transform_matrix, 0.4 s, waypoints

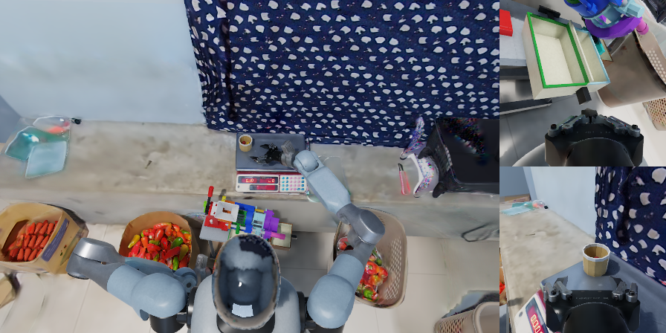R 719 -7 151, 48 71 -51, 82 -57 -1, 79. L 215 46 -59, 31 -68 -67, -41 -73 55, 0. Camera -88 -12 1334, 52 2 -85, 4 -100 0
right matrix: 0.292 0.824 0.485 0.719 0.416 -0.566 0.712 -0.007 0.861 -0.007 -0.508 0.151; gripper: 0.079
left matrix: 0.858 -0.412 0.307 0.215 -0.105 -0.726 -0.680 0.046 0.503 0.551 -0.666 -0.059; gripper: 0.000

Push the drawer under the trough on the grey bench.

right matrix: 0.292 0.824 0.485 0.719 0.415 -0.566 0.712 -0.007 0.862 -0.006 -0.508 0.151; gripper: 0.080
left matrix: 0.855 -0.416 0.309 0.229 -0.106 -0.724 -0.682 0.044 0.507 0.550 -0.663 -0.057
